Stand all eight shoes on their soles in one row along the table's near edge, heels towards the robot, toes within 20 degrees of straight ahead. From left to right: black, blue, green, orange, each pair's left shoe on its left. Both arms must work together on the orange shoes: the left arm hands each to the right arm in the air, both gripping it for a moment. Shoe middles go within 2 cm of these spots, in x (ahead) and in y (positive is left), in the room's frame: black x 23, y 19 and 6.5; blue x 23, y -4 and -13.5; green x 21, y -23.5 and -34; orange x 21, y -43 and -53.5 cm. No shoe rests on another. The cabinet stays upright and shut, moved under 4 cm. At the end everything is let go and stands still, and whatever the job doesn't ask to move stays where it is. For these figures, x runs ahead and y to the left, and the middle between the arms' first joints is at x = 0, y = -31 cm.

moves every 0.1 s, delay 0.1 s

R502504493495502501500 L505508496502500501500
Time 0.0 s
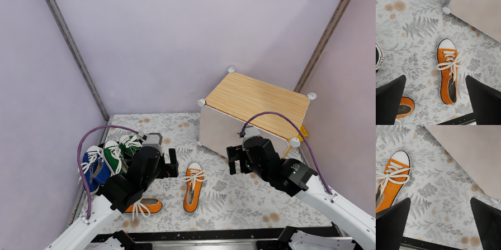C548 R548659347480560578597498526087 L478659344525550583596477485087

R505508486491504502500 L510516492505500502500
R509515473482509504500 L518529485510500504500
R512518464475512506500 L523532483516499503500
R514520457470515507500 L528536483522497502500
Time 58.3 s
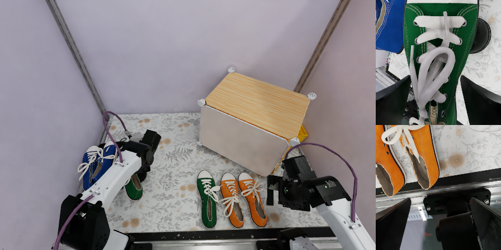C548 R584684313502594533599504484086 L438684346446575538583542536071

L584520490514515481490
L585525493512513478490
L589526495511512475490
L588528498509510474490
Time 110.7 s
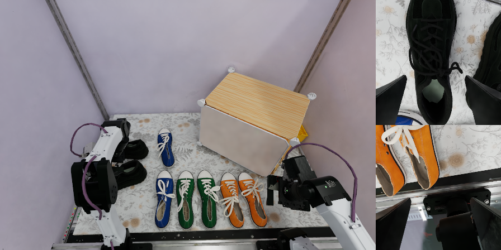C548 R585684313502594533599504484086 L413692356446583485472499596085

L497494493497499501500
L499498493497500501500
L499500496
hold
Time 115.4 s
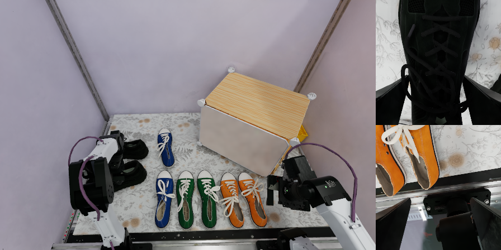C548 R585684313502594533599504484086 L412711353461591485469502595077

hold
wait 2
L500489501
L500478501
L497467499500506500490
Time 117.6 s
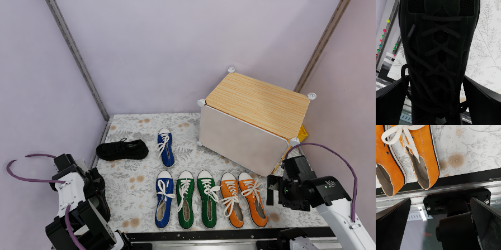C548 R585684313502594533599504484086 L393702326479594527587505550077

L491502511509543498490
L494502514508534497490
L495501516509528497490
L495497520510520498490
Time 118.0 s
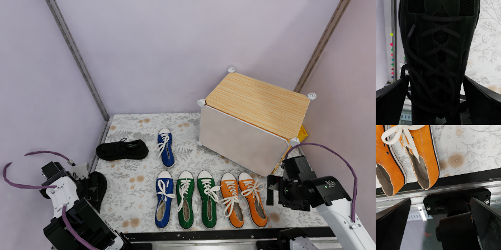C548 R585684313502594533599504484086 L391704322491594532598503519077

L494495523510514498490
L494494524510509498490
L494494525510507498490
L495495524510505498490
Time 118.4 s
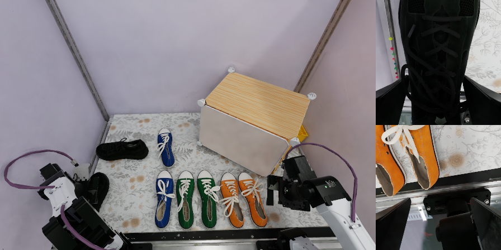C548 R585684313502594533599504484086 L391704322495594533600503509077

L495495523510505497490
L496495522510504498490
L497495518509503498490
L498496514507502499490
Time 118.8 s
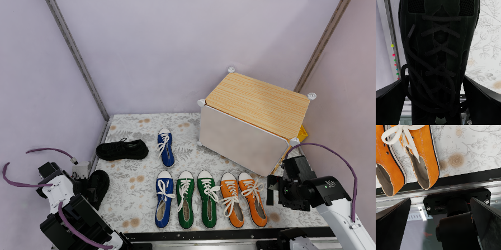C548 R585684313502594533599504484086 L390704325497593536600501506077

L499497509505501499490
L500499505
hold
hold
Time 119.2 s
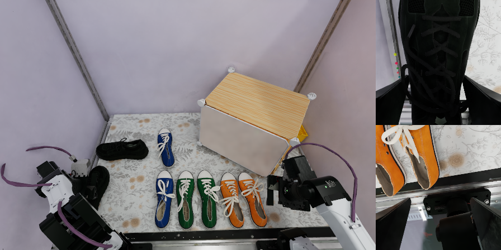C548 R585684313502594533599504484086 L389703328498591542600500504077

hold
L501501498
L501501498
L501501498
L501501498
L500501498
L500501498
L501501498
hold
L501501498
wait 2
L500509500500499501490
L499517502
L499522501
L500524500
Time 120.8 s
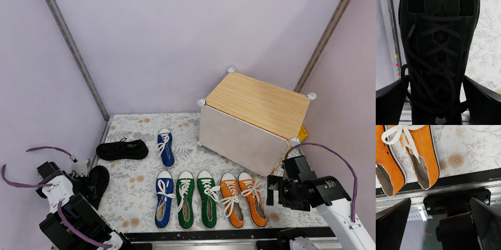C548 R585684313502594533599504484086 L389704328497590543600501504077

L501520499
L502516498498500499490
L502512498
L501512499
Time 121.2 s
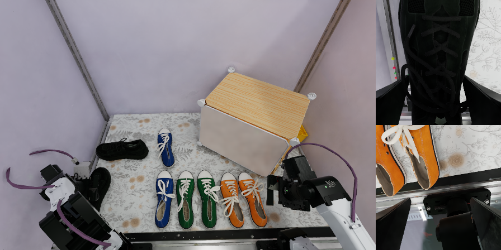C548 R585684313502594533599504484086 L389708328497590543600501504077

L502512498
L502513498
L503512497498500499514
L503511497498500499510
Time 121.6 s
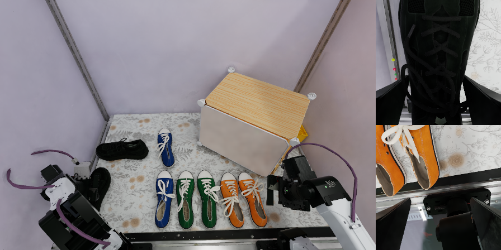C548 R585684313502594533599504484086 L389709329497590543600501504077

L503510497498500499510
L504510496497500499500
L506510494497500498500
L506510494496500497500
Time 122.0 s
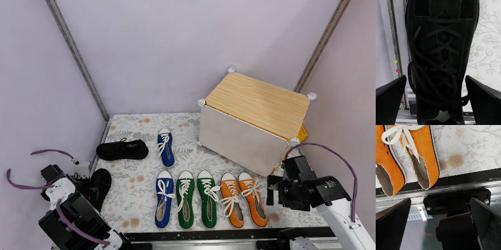C548 R585684313502594533599504484086 L388709329496590544600503504086

L506509494497500498500
L504494496497500498500
L503480497
L504458507499494500500
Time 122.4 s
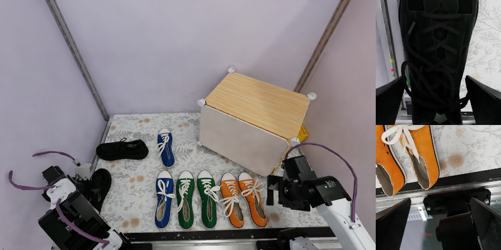C548 R585684313502594533599504484086 L390711328498591542600500505086

L504437518502488501500
L507437531504480503500
L511448535505475502500
L514464534504470500500
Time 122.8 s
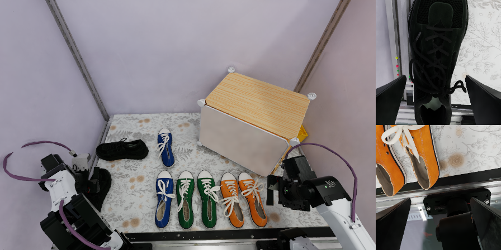C548 R585684313502594533599504484086 L391698335493590543599502513086

L512472534503467499500
L513470551506456500500
L514470568508446501500
L518478581510437502500
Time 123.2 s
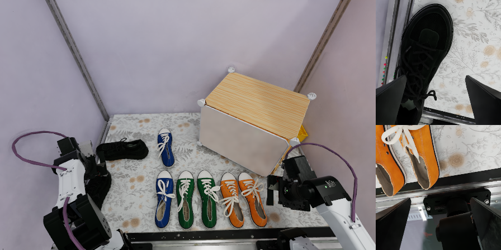C548 R585684313502594533599504484086 L397692347482589541592501539086

L517484585511431503500
L512492578511430504500
L509496571511431505500
L505497556510438506500
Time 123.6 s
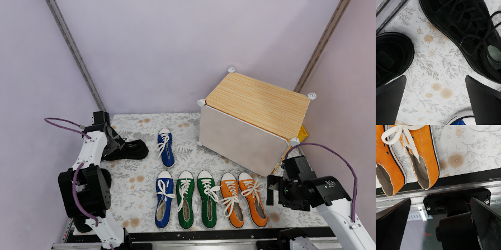C548 R585684313502594533599504484086 L406691376462587531560498580086

L503497543509446506500
L499495524506457506500
L496493512504467506500
L493490499501478506500
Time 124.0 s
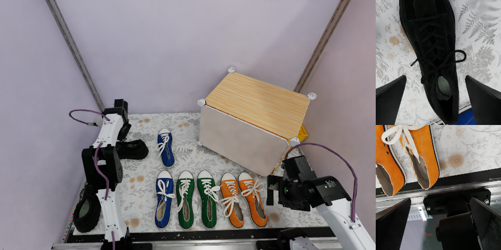C548 R585684313502594533599504484086 L410695394450585516517491598086

L492488493500486506500
L493488490499492506500
L493487493499495505500
L494487496499497505500
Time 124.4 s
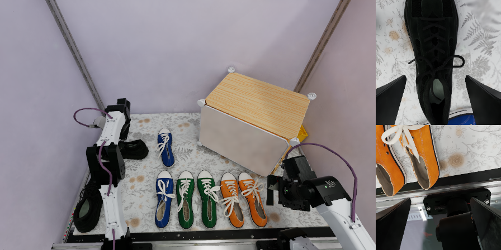C548 R585684313502594533599504484086 L409695394448585510504491600086

L494487497499498505500
L495490498500499505500
L497496496499500504500
L499500497
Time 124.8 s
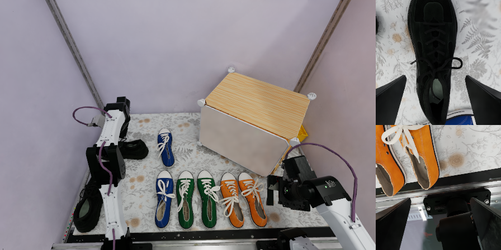C548 R585684313502594533599504484086 L408692394444583509502491600086

L499500498
L499501498
L500501498
L500501498
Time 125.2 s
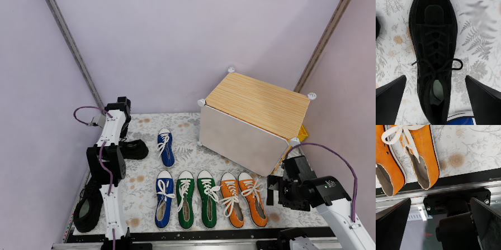C548 R585684313502594533599504484086 L408692394443582508502491600086

L500501498
hold
L500498501
L500497502
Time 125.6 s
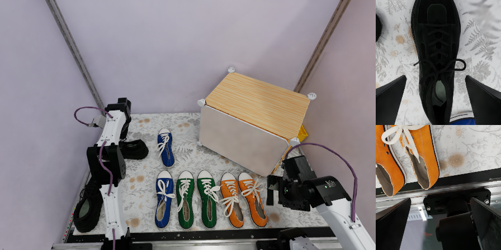C548 R585684313502594533599504484086 L408693393443582507502493600086

L500496502
L500496502
L500496502
L500496502
L501497502
L501496502
L501497502
L500497501
L501497501
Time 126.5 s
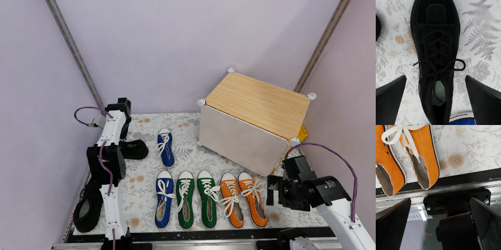C548 R585684313502594533599504484086 L408693393443582507502492600086

L501497500
hold
hold
hold
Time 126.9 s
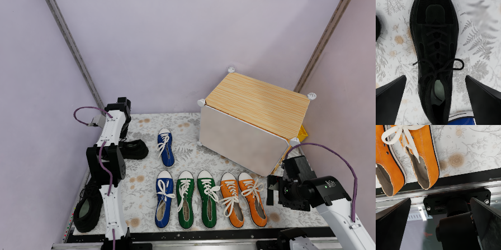C548 R585684313502594533599504484086 L408692393443582508502491600086

hold
hold
L500513502500502493500
L500524505500504487500
L501537506500504483500
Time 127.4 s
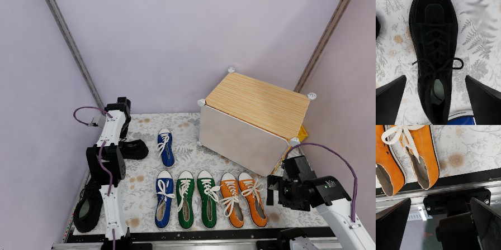C548 R585684313502594533599504484086 L408693394445583509503491600086

L498544506500503482500
L499544506500502487500
L502541507500502492500
L504537508500502495500
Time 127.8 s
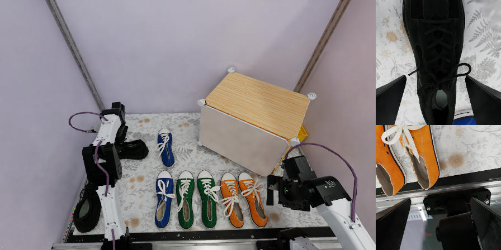C548 R585684313502594533599504484086 L407702394456589510504491599086

L504536507499501497500
L504529503
L504525500496500499500
L503523497495499499500
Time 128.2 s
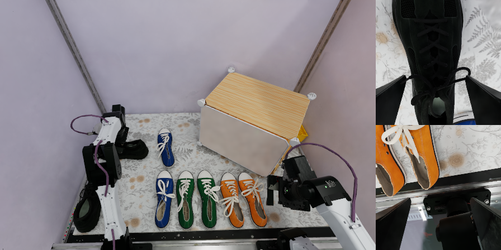C548 R585684313502594533599504484086 L407706395458590513505488599086

L502522497495499499500
L501522497495499499500
L501522497495499499500
L501522497495499499500
L501520497496499499500
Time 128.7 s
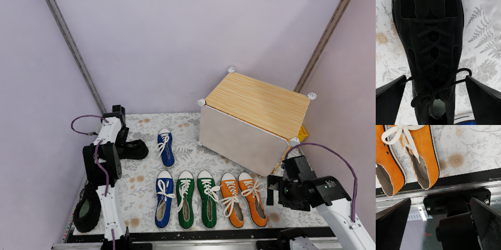C548 R585684313502594533599504484086 L407707395458590512505489599086

L501513498497499499500
L501504499
hold
hold
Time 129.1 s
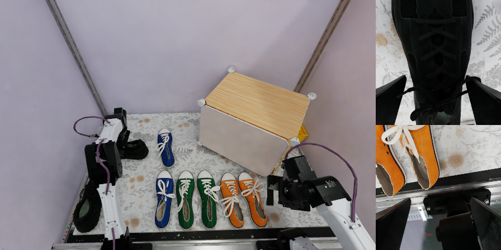C548 R585684313502594533599504484086 L408712394459591509504492600086

L501499500501500500460
L501499500500500500460
L501499498499500500460
L501499498499501500460
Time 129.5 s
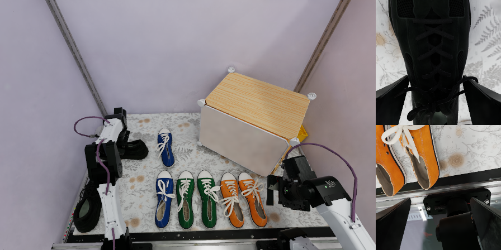C548 R585684313502594533599504484086 L408712395459591509504491600077

L501499498499501500460
L501499498
L501499498
L501499498
L501499498
L501499498
L501499498
L501499498
L501499498
L501488497
L501477497
L502462488499506500490
L504447481501512500490
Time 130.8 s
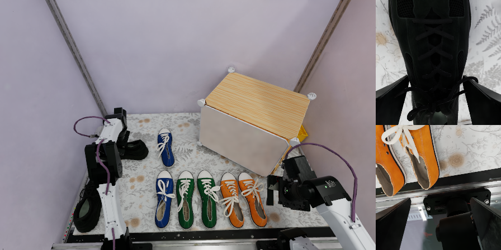C548 R585684313502594533599504484086 L408711394459591508504493600077

L506442468503525500490
L509435452505535500490
L510435445508543500490
L510439452511546500490
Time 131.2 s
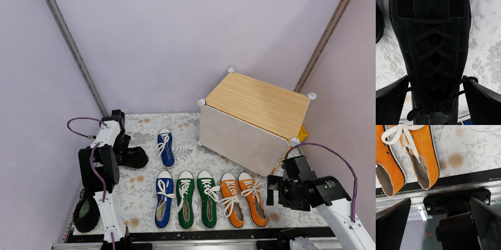C548 R585684313502594533599504484086 L413704379464593508524501597077

L507452458512548500490
L506466459511548501490
L507478457509550500490
L509484456509550500490
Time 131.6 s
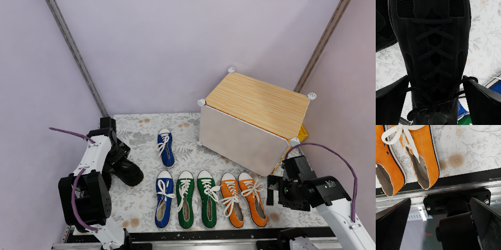C548 R585684313502594533599504484086 L417693360475594524561496579077

L510489457510551500490
L510494457511551500490
L511498460511549500490
L510500464511547500490
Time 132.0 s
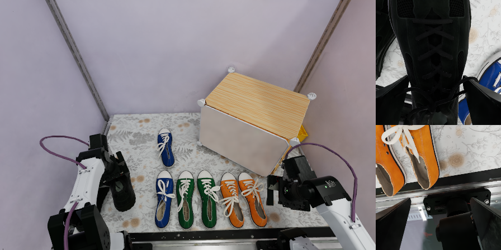C548 R585684313502594533599504484086 L421694340491595531589493546077

L509508475510539500490
L508516482509532499490
L506518493508522499490
L503516504509515499490
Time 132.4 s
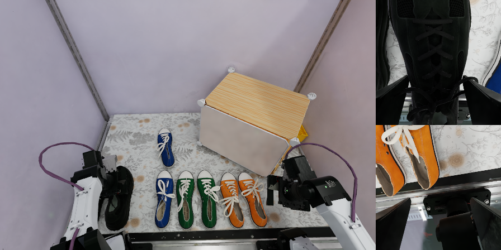C548 R585684313502594533599504484086 L424699327504594533598490515077

L500504516511509500490
L498496521513506501490
L497491521512504501490
L498492518511503500490
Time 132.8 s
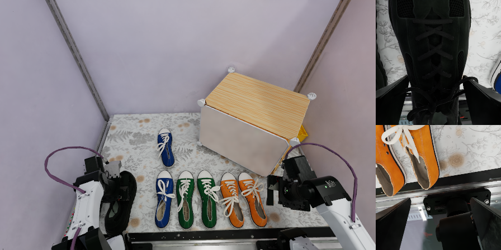C548 R585684313502594533599504484086 L425704325507594533599490507077

L499492516509503500490
L500492515509502499490
L499493513508502500490
L499493510507501500490
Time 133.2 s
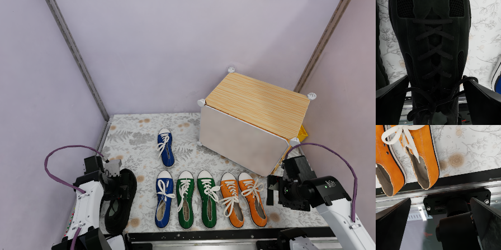C548 R585684313502594533599504484086 L425703328508593536599490505077

L499495506504501500490
L499497503
hold
hold
